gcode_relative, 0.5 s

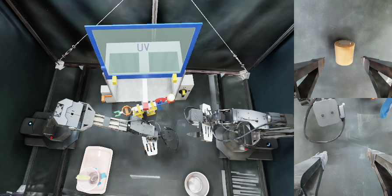R 13 -187 215, 2 57 -82, 100 -4 0, 61. L -52 -3 46, -11 2 -99, -96 -25 10, 62. Camera -192 -4 1000, 39 2 -92, 6 -100 1

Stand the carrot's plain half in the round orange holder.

T1 G91 G1 X0.0 Y0.0 Z0.0 A0.0 B0.0 C0.0 S62.4
T2 G91 G1 X-0.9 Y-2.4 Z-9.0 A1.6 B0.5 C0.1 S62.3
